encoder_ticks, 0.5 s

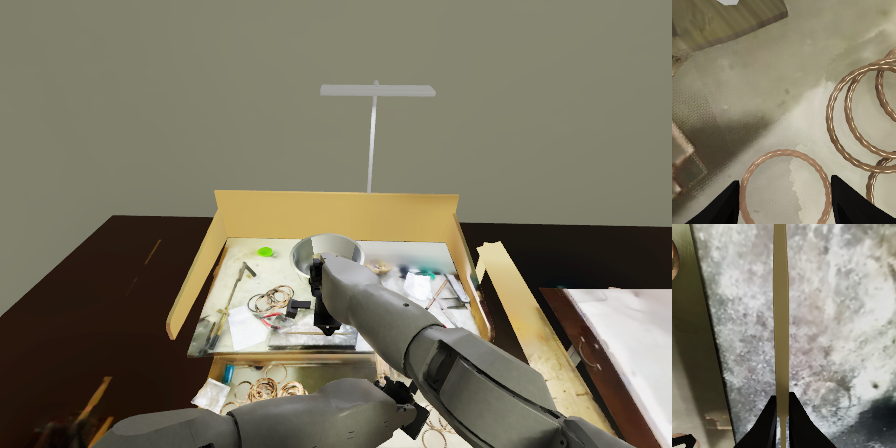R joints -59 6 63 27 32 -31 72, 722 86 32, 1 0 -100, 100 -1 1, 7. L joints 49 18 -91 -73 80 37 -26, 562 -107 -75, 33 -28 -90, -65 -76 -1, 54. Torso joints -297. Base. Camera 152 61 760, 83 1 -56, 1 -100 0
1382,2118,2766,2357,2407,1699,2863,7,2607,2254,1009,1214,2954,2466,1749,54,-297,0,0,2048

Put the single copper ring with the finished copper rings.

1383,2118,2766,2357,2406,1699,2863,27,2607,2254,1009,1214,2954,2466,1749,70,-297,0,0,2048
